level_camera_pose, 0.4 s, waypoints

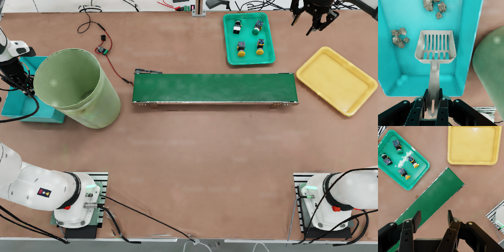R 357 602 540, 0 100 0, 70 0 -71, 55. L -714 865 447, -2 92 -38, 100 0 -4, 22. Camera 1034, -2 95 32, 100 2 0
R589650385500600500570500429055 L322716362498592462600500496022

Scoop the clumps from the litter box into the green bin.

L321716363497592461600501495000
